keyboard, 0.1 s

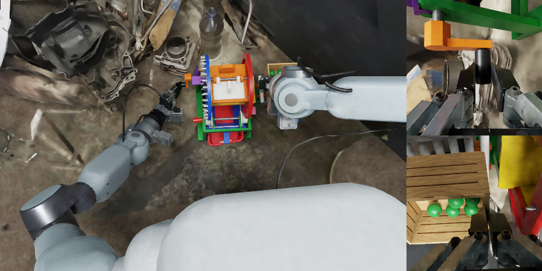R 193 909 375, -2 87 50, -100 0 -4, 3. L -83 1100 427, 45 32 83, 4 93 -37, 16. Camera 1194, 0 98 22, 100 0 0

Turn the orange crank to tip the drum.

R> f3 x3 L> x16
